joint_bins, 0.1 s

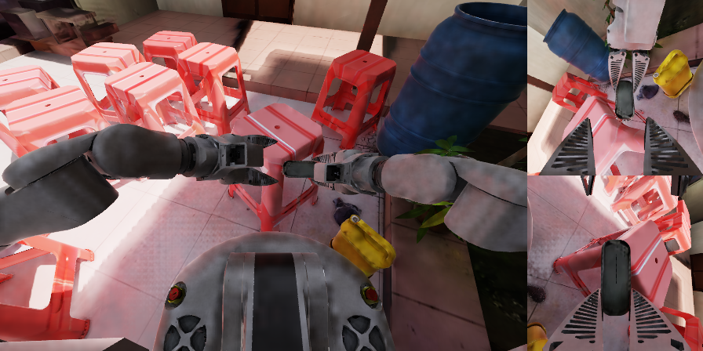R joints -36 -79 -40 -162 -4 -64 25, 448 -128 415, 66 28 -70, 73 -1 68, 46. L joints 50 66 15 -159 -3 44 -37, 412 3 487, 51 -63 -59, -77 -3 -64, 90. Base. Head 0 50. Camera 40 26 881, 64 0 -77, 0 -100 0

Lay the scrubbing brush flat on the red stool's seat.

132 128 126 128 126 130 131 4 128 128 128 128 128 128 128 190 128 128 128 128 128
